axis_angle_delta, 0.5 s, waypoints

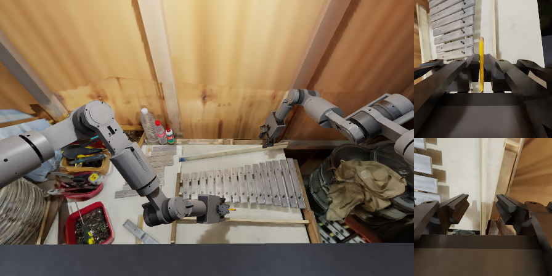R 725 -307 100, 8 10 -99, 98 15 9, 49. L 352 -79 146, 24 -45 -86, -95 6 -30, 6. Base. Camera 107 1 970, 59 0 -80, 0 -100 0

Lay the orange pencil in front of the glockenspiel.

right position: 0.0 0.0 0.0; rotation: 0.50 -0.04 -0.87 0.1
left position: -2.3 0.4 -2.5; rotation: 0.83 0.41 0.39 10.5; gripper: 0.0
base: 0.0 0.0 0.0
